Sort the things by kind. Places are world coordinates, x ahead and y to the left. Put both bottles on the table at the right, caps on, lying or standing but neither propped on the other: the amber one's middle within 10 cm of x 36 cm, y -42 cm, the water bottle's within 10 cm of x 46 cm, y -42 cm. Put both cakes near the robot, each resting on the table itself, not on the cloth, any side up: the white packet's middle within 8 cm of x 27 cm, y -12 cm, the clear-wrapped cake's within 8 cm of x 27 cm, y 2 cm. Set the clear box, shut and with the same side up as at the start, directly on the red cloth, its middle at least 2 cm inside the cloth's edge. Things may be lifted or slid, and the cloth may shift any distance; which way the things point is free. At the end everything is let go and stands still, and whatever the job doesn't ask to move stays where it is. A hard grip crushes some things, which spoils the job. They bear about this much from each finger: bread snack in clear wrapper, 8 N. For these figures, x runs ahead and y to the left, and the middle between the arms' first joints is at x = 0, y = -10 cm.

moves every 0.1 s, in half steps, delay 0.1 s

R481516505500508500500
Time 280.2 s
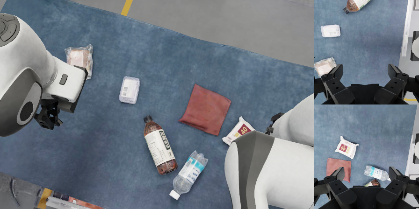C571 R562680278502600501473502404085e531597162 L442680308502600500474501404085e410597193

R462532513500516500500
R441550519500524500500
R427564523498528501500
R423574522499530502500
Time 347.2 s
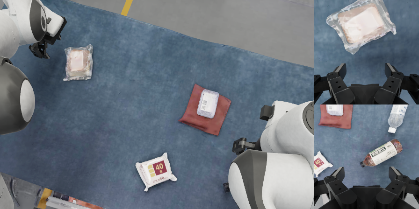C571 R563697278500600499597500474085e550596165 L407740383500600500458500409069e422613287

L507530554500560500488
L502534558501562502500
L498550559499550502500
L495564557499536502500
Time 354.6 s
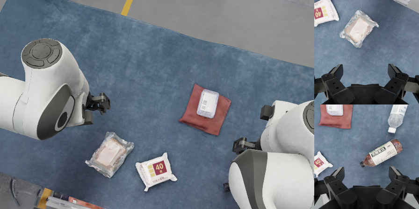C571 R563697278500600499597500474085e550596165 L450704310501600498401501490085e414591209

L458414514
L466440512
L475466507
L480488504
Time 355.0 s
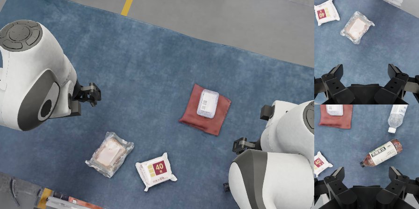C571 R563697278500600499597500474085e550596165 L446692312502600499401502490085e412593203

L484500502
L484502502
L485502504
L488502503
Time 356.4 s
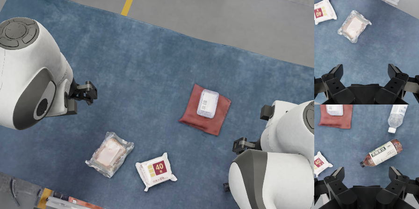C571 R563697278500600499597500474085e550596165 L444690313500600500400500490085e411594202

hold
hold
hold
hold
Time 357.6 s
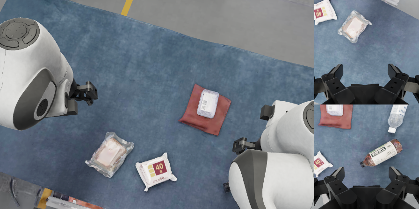C571 R563697278500600499597500474085e550596165 L444690312500600500401500490085e411594202

done
